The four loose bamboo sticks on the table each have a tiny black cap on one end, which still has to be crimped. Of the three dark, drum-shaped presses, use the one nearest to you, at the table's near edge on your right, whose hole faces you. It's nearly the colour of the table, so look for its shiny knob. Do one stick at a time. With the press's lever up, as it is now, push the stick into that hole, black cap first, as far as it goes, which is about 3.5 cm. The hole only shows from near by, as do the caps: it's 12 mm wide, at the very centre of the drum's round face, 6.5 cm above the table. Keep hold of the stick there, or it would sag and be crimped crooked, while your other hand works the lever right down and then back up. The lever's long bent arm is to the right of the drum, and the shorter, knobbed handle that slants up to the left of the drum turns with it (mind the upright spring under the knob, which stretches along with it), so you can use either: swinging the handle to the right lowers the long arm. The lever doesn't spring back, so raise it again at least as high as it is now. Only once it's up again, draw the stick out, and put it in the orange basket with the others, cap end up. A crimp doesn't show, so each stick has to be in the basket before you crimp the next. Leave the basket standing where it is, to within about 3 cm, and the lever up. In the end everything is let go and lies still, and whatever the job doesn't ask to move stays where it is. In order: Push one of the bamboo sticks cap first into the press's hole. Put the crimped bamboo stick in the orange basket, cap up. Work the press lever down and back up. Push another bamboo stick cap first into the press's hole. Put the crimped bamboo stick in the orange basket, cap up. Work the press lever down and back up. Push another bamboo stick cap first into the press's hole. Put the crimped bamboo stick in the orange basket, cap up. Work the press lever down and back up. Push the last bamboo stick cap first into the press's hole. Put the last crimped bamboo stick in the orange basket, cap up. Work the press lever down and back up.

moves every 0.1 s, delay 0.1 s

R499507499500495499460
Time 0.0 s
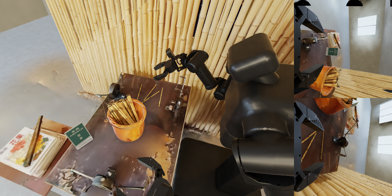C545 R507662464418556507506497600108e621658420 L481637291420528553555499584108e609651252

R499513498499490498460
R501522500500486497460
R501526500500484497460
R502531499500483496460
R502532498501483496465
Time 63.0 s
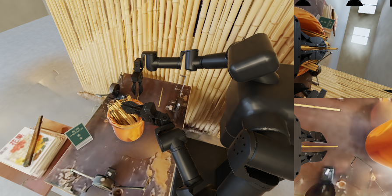C545 R481698449497598482401500515028e568621444 L466650379409511540537479591009e561661274

L503511502
L503509502
L503508502
L504506502
L504506502
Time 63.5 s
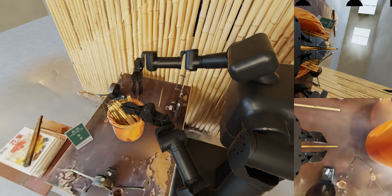C545 R481698449497598482401500516028e568621444 L466652379409511539536479591008e561661274

L503506502
L502504502
L501502501
hold
hold
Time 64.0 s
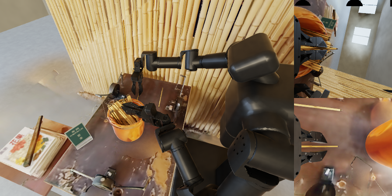C545 R481698449497598482401500516028e568621444 L467653379409512540537480591008e561662274

hold
R501508500 L500500500500500500514
R501516500 L500500500500500500512
R502521499 L500500500500500500510
R502521498
R501515498 L504496499500500500511
R500509498 L507493497500500500511e497498493
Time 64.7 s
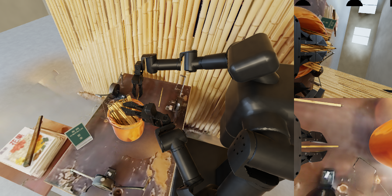C545 R481706450497598482401500516028e567622442 L467653379409512539537480591020e561661273

R500503498500499500472 L512489496500501499508e497497490
R500501498500499500472 L514485497499502499500
R500500499500499500480 L513485503499507498500
R501501500500500499492 L512490508499511497500
R501491499500500500492 L508490509498511497500
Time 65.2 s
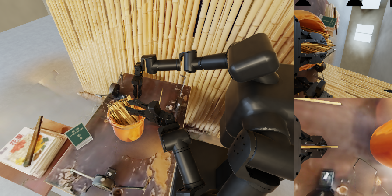C545 R481707450497598482401500516009e567622442 L473650380413517546543480588028e559660269

R501482497500499500492 L508489510498511496500
R504475494494496505492 L507488510498511497500
R507473490489493508492 L506489510498511497500
R512476491487492510492 L507490510498511497500e489495500
R511479488487492511492 L506489510499511497500e489496501
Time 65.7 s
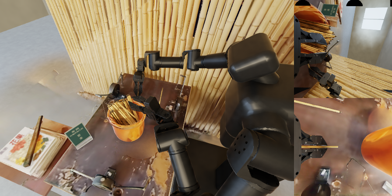C545 R482696446491596472401493509009e573623448 L479647386426526562559480578028e553657265

R512483489488492511492 L507490510499511497500
R511484488488491512492 L507490510498511497500
R511485488488491513492 L507490511498511497500
R511486488489492513492e515501507 L506490511498511497500
R511487488490492513492e512502505 L506492510498511497500
